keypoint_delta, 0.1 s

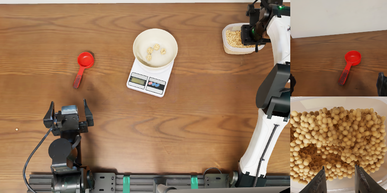R 387 815 499, 6 97 26, 100 -6 0, 28. L -245 727 217, -17 13 98, 97 17 15, 90. Camera 905, -1 95 32, 100 1 0

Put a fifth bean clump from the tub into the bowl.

R508503499498502498507500498 L500500500500500500500500500
